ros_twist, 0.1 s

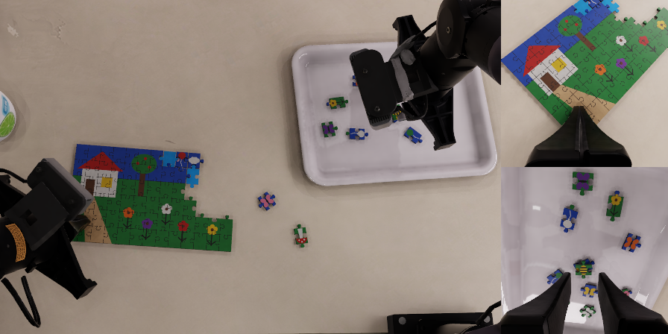R 318 -260 44, 2 1 -100, 96 27 3, 28. L 149 137 15, 34 -41 -85, -74 -67 3, 0. Camera -6 4 836, 28 -9 -96, 2 -100 9

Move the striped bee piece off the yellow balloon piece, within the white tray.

right_twist: {linear: {x: 0.000, y: 0.000, z: 0.000}, angular: {x: 0.00, y: 0.00, z: 0.00}}
right_gripper: {position: 0.028}
left_twist: {linear: {x: 0.000, y: 0.000, z: 0.000}, angular: {x: -0.02, y: 0.02, z: 0.00}}
left_gripper: {position: 0.000}
